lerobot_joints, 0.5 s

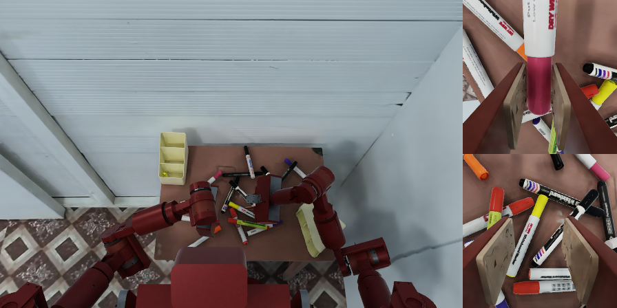R joints 142 -85 -112 -93 45 107 -47, 393 -101 117, 20 46 -87, 98 -8 18, 30. L joints 29 110 -26 -75 -47 107 -159, 342 20 81, -2 -10 -99, 99 -16 -1, 14. Camera -1 -21 1282, 44 -1 -90, 0 -100 1
{"right_j1.pos": 142.5, "right_j2.pos": -84.6, "right_j3.pos": -112.3, "right_j4.pos": -93.1, "right_j5.pos": 45.0, "right_j6.pos": 106.8, "right_j7.pos": -46.9, "right_grip.pos": 40, "left_j1.pos": 29.4, "left_j2.pos": 109.8, "left_j3.pos": -26.3, "left_j4.pos": -75.3, "left_j5.pos": -46.8, "left_j6.pos": 107.4, "left_j7.pos": -159.0, "left_grip.pos": 19}

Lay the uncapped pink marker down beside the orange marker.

{"right_j1.pos": 142.5, "right_j2.pos": -84.6, "right_j3.pos": -112.3, "right_j4.pos": -93.1, "right_j5.pos": 45.0, "right_j6.pos": 106.8, "right_j7.pos": -46.9, "right_grip.pos": 41, "left_j1.pos": 29.3, "left_j2.pos": 110.2, "left_j3.pos": -26.9, "left_j4.pos": -74.5, "left_j5.pos": -46.6, "left_j6.pos": 108.0, "left_j7.pos": -154.8, "left_grip.pos": 0}
